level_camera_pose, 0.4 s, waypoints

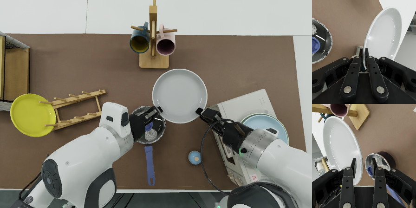R 155 559 32, -50 72 48, 52 69 -49, 34. L 11 560 42, 57 71 41, 58 -70 42, 7. Camera 864, 1 99 12, 100 -1 0
R539640258450572548552569451034 L503640261557571541558430542007

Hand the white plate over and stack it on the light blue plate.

R538641259449571549553570452034 L503640261557571541558430542000
